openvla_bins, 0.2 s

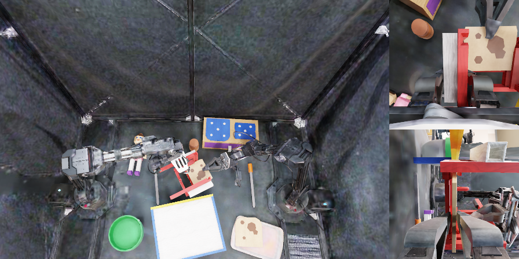R 45 181 1151, -90 39 -20, 1 -44 -90, 5. L -53 139 1131, 15 36 92, 44 81 -39, 29. Camera 1260, 0 -43 -90

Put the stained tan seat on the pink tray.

146 121 131 128 128 128 0 127 128 128 127 128 129 0
